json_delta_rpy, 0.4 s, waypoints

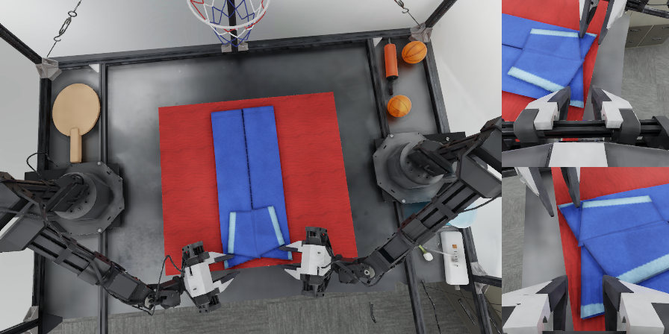R -206 -61 127, 11 77 -63, 98 -20 -7, 31. L -213 62 128, 15 -79 -60, -97 -23 6, 31. Camera -127 9 938, 18 -2 -98, -9 -100 0

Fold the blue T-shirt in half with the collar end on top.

{"right": {"position": {"x": -0.1, "y": -0.2, "z": 0.0}, "rotation": {"roll": -0.1, "pitch": -0.1, "yaw": 0.1}, "grip": 0.35}, "left": {"position": {"x": -0.1, "y": 0.0, "z": 0.0}, "grip": 0.34}}
